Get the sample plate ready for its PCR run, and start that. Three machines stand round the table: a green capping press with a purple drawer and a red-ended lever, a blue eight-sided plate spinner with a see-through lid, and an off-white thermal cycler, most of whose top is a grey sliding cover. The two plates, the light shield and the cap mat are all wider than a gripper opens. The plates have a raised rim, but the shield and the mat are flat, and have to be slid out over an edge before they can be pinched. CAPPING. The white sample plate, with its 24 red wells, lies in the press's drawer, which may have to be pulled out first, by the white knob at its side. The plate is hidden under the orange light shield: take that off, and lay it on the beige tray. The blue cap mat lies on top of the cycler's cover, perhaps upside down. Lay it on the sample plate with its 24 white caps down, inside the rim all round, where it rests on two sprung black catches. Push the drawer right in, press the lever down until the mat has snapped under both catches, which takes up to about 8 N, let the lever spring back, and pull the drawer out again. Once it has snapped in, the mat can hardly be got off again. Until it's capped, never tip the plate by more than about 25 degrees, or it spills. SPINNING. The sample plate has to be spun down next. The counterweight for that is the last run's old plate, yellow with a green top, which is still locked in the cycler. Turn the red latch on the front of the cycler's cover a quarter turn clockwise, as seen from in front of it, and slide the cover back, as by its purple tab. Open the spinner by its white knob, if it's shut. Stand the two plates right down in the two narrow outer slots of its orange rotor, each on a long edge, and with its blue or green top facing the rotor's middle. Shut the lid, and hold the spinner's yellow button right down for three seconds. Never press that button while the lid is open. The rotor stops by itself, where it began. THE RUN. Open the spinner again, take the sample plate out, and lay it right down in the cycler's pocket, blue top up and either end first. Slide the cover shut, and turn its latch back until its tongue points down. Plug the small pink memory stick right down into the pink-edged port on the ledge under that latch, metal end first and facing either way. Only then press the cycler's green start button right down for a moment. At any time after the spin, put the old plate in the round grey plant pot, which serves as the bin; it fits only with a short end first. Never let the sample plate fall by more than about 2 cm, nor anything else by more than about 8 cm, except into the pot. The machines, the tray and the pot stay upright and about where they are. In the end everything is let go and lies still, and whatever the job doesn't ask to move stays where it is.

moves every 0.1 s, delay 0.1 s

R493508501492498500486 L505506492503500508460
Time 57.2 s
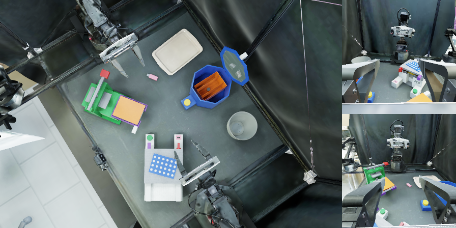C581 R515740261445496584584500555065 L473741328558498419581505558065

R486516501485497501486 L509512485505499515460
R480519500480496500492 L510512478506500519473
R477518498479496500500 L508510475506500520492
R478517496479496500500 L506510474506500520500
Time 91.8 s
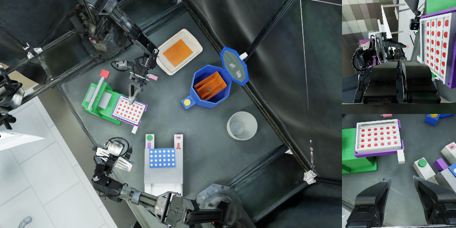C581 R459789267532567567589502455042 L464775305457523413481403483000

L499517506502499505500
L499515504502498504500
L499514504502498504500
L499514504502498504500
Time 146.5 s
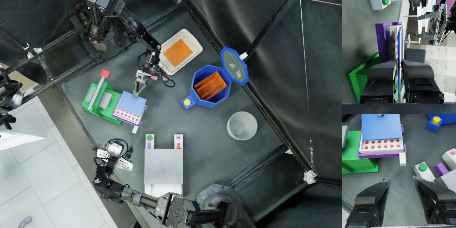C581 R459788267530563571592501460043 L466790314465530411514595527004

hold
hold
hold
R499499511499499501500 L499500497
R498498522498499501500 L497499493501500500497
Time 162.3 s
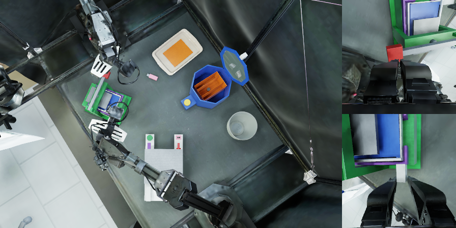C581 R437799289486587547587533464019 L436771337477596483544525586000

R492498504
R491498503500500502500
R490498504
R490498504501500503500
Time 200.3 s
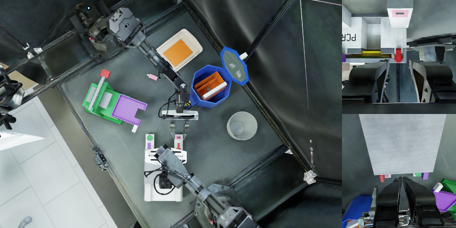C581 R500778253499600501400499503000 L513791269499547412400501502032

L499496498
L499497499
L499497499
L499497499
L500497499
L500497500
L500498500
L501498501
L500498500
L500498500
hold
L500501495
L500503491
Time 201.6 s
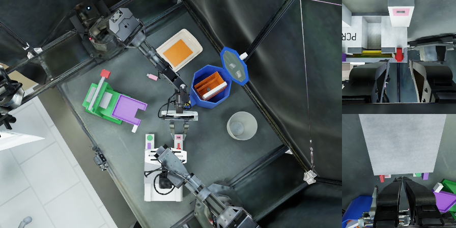C581 R500778253499600501400499503000 L513790268499547412400501502032

L499506488
L499510488
L499512491
L500512493
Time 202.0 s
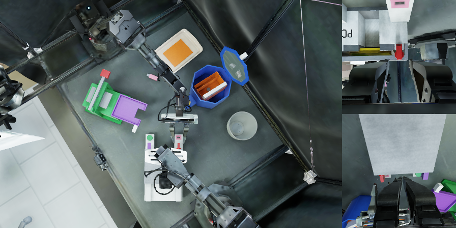C581 R500778253499600501400499503000 L513789264499546411400503502032

L500512493
L500511494
L499510496
L500508498
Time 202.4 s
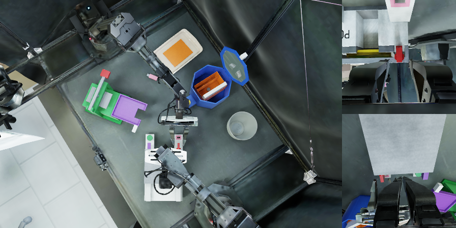C581 R500778253499600501400499503000 L513791262499546411400503502032

L501508500
L501509500
L501506500500499501476
L500503500500499501476
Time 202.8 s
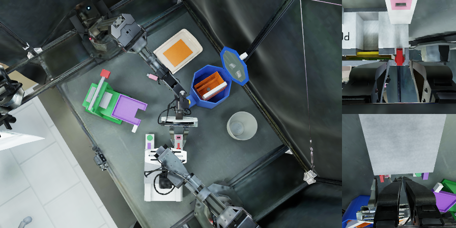C581 R500778253499600501400499503000 L513792262499546411400502502032

L500502501500499501487
L499503501
L499502501
hold
L499501501500501492500
L499501501500501484500
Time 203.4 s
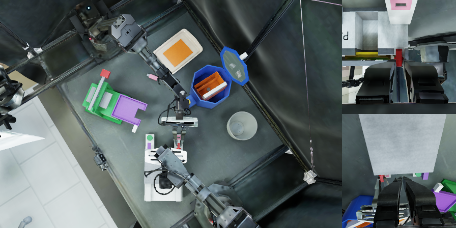C581 R500778253499600501400499503000 L513792262500546411400502502009

L499501501500501479500
L499501501500501478500
L499501501500500478500
L500502501500500478500
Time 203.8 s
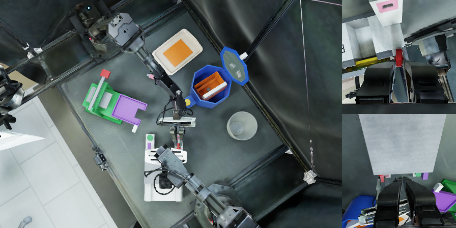C581 R500778253499600501400499503000 L513792262508544410403524503009

L500501501500500479500
L499502502501500480500
L500501502500500481500
L499501502501501480500
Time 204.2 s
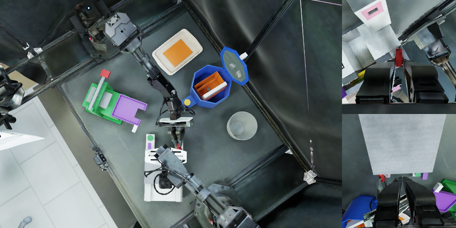C581 R500778253499600501400499503000 L513793261520538410415552504009

L499501502501501480500
L499501502501501480500
L499500502500501479500
L500500502500501478500
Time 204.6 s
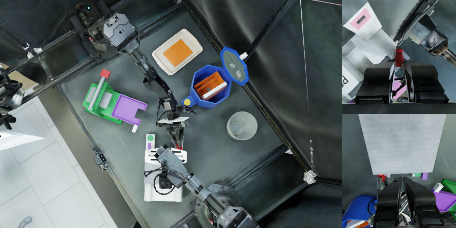C581 R500778253499600501400499503000 L513793261528532410431573505010

L500501502500501478500
L500500502500502478500
L500500502500502478500
L500501502501502478500
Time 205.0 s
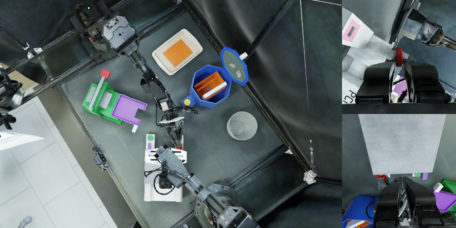C581 R500778253499600501400499503000 L513793261535524409454589506010

L501499502500501477500
L500499502500501477500
L500499502500501477500
L500500502501501477500
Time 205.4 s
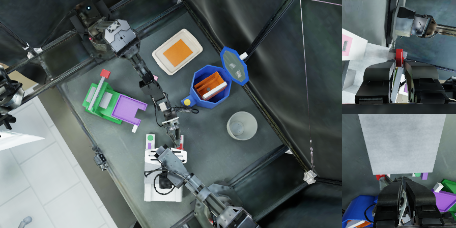C581 R500778253499600501400499503000 L513793261539514409480598507010

L500500502501501476500
L500498502500501476500
L500499502500501485500
L500499502500500492500
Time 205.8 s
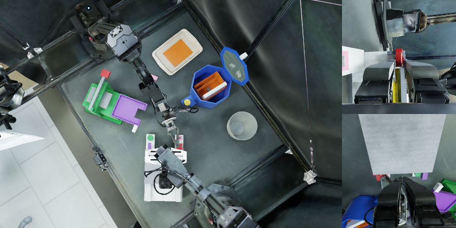C581 R500778253499600501400499503000 L513794261541504409505600507011

L500499501501500496500
L500499502501501496500
L500499502501501497500
L500498502501501497500
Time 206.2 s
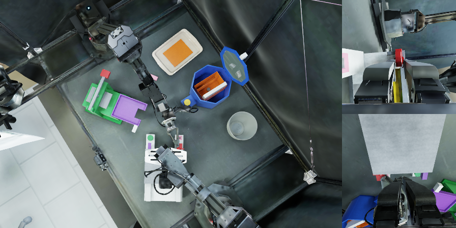C581 R500778253499600501400499503000 L513794261541503409508599507011

L500499502
hold
L500498501500500498505
hold
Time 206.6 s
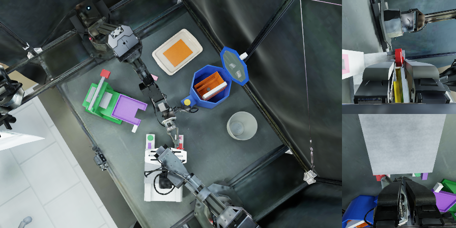C581 R500778253499600501400499503000 L513794262541503409510599508011

hold
hold
hold
R490503510 L500499500500500501515
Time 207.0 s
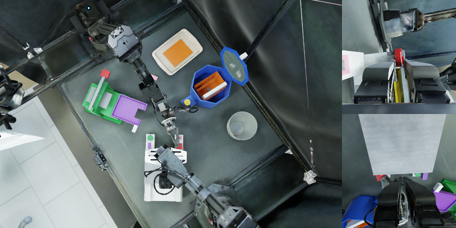C581 R500778253499600501400499503000 L513794262541503409511599508011

R480505521 L501499501500500501515
R474507526 L500499500500500501510
R472507528 L501498500
R472508528 L501498499
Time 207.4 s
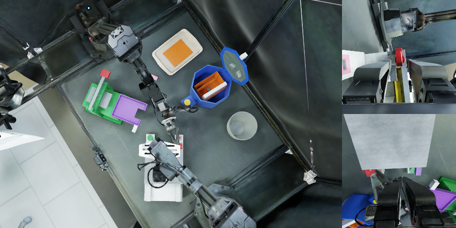C581 R493780260500600500400500503000 L513794262540503409512599508025

R477506524 L501498500
R482507520 L498498506
R484507518 L495497510
R489508512 L493497517
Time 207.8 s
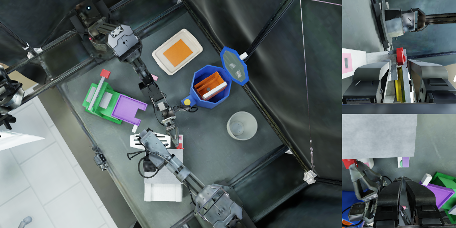C581 R485783268500600500400500503000 L512794263541504409510599509025

R495507507 L491497522
R498506503 L488498519500504500515
R500507502 L485499514500509502515
R501508501 L483500507501514504508
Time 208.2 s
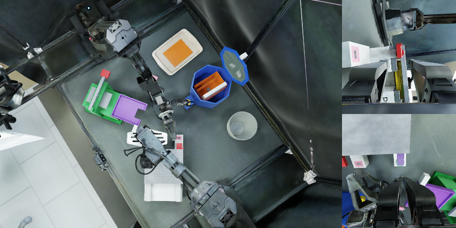C581 R482786270499600501400499503000 L509794269538504408510599508035

R502509499 L483501503502517505500
R504510498 L482501500502519505500
R503510498 L483501498502519504500
R503511498 L484499496502519504500
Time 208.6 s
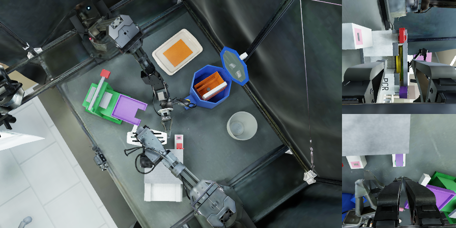C581 R482788271499600501400499503000 L503795271521508403504600509039

R504511498 L484500496502519504500
R504508498 L490502497501513502500
R503504498 L496504498500506500500
R503503494 L500506498
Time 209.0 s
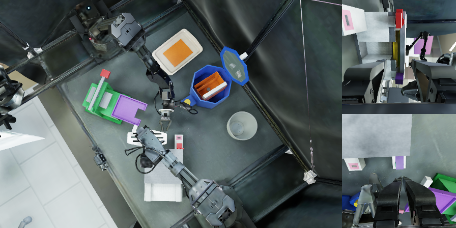C581 R482791271499600501400499503000 L498793271499510401502599510039

R504502489 L501506498
R503501485 L501505498
R502498484 L501506498
R501497484 L501503498
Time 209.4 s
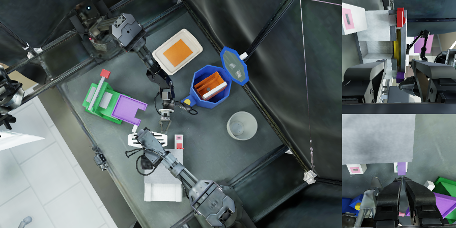C581 R482793268500600500400500503000 L498794270498510401502599510039

R502498484 L501503499
R501499480
R502500477
R501499476
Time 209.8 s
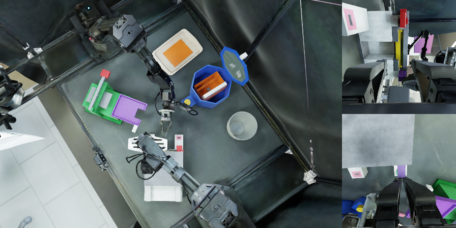C581 R482793265499600501400499504000 L498794270498510401501599510039

R502500474
R501500474
R501500474
R501500474
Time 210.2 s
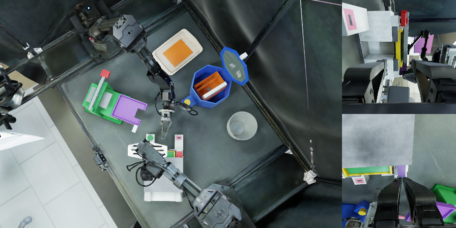C581 R482793258499600501400499504000 L498794270498510401501599510039

R501500474
R501500474
R501500474
R501500473
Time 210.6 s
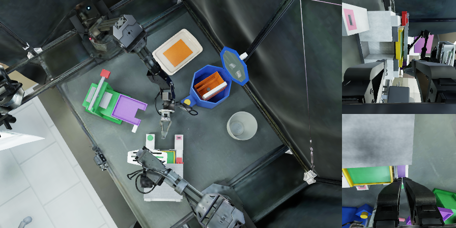C581 R482793251499600501400499504000 L498794270498510401501599510039

R501500473
R501500474
R501500474
R501500480
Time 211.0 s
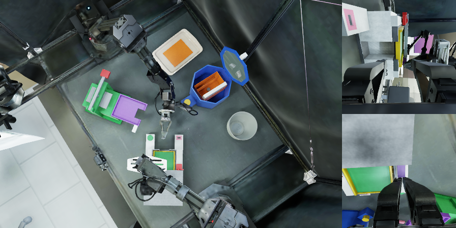C581 R482793245499600501400499504000 L498794270498510401501599510039

R501500481
R502500482
R502500482
R502500485
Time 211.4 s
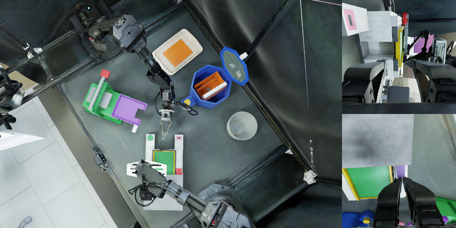C581 R482793240499600501400499504000 L498794270498510401501599510039

R502500487
R502500486
R502500485
R502500484
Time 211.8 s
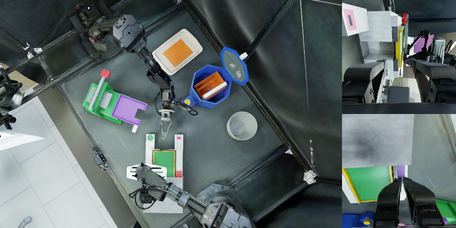C581 R482793238499600501400499504000 L498794270498510401501599510039

R502501486
R502500490
R502500492
R502500493
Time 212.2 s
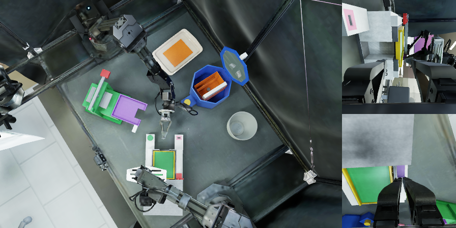C581 R482793236499600501400499504000 L498794270498510401501599510039

R502500493
R502500493
R502500494
R502501497
hold
